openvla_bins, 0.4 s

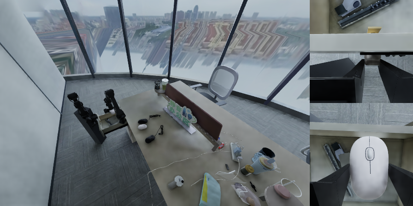R -604 123 1485, -12 60 79, 84 -36 40, 53. L -782 269 1415, 33 54 77, 51 59 -63, 18. Camera 991, 0 -75 -66

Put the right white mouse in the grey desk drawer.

129 177 169 128 128 128 123 128 128 128 128 128 128 37
